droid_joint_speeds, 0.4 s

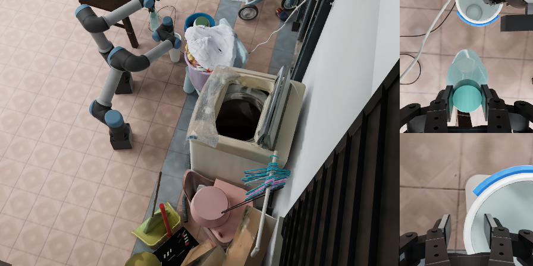R joints -131 -44 60 -111 -88 -116, 413 452 263, 3 8 -100, 25 96 8, 36. L joints -150 -99 94 -85 -90 46, 297 581 524, 0 0 -100, -26 -97 0, 29. Camera 498 -1606 2698, 3 46 -89, 100 -7 0

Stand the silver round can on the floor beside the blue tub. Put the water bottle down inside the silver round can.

[-0.03, -0.20, 0.11, 0.10, 0.00, -0.02, 0.57, -0.15, 0.16, -0.16, 0.00, 0.03, -0.15, 1.00]
